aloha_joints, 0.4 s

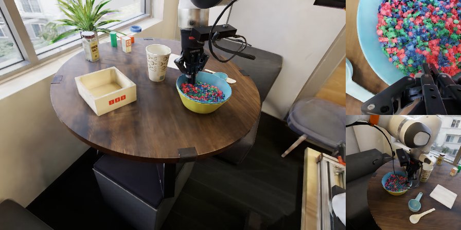R joints -2 25 -1 -88 5 101 20, 623 -9 52, -22 11 -97, 43 90 0, 5. Camera 424 510 392, 32 -66 -67, -85 -52 10
[-0.039, 0.439, -0.016, -1.537, 0.095, 1.767, 0.345, 0.06]

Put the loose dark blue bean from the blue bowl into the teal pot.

[-0.037, 0.447, -0.016, -1.521, 0.093, 1.747, 0.349, 0.00]
